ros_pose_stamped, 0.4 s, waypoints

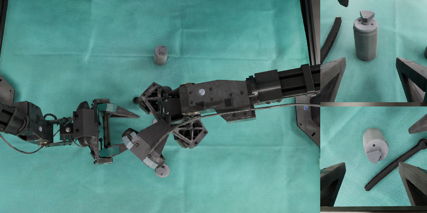R -49 -15 99, -1 14 -99, 67 74 10, 62. L -61 57 49, 9 -96 -26, -99 -10 3, 59. Camera -167 30 794, 22 -5 -98, 1 -100 5
right_pose: {position: {x: -0.0489, y: -0.0152, z: 0.0990}, orientation: {x: -0.356, y: -0.932, z: -0.063, w: 0.027}}
right_gripper: {position: 0.0624}
left_pose: {position: {x: -0.0607, y: 0.0574, z: 0.0492}, orientation: {x: 0.595, y: -0.527, z: 0.441, w: 0.417}}
left_gripper: {position: 0.0586}

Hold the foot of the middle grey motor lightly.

right_pose: {position: {x: -0.0467, y: -0.0094, z: 0.0994}, orientation: {x: -0.335, y: -0.941, z: -0.042, w: 0.017}}
right_gripper: {position: 0.0613}
left_pose: {position: {x: -0.0563, y: 0.0605, z: 0.0455}, orientation: {x: 0.584, y: -0.523, z: 0.462, w: 0.415}}
left_gripper: {position: 0.0584}
